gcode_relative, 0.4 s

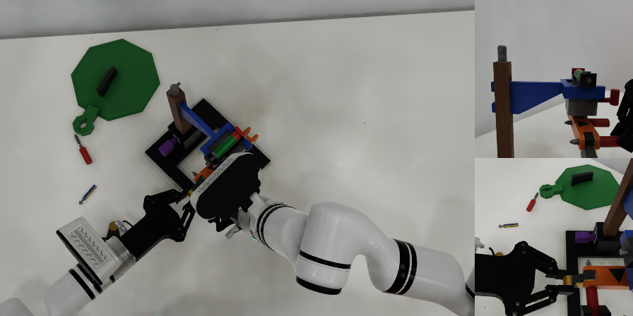R 324 3 126, 40 33 -85, 65 -76 1, 11. L 339 54 100, 63 -74 -24, -77 -64 -3, 12. Camera 111 -3 1038, 29 -3 -96, -9 -100 0

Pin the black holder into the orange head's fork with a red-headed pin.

T1 G91 G1 X-1.0 Y-0.2 Z-0.3 A0.0 B0.2 C0.0 S0.0
T2 G91 G1 X0.0 Y0.2 Z0.4 A0.0 B0.0 C0.0 S23.9
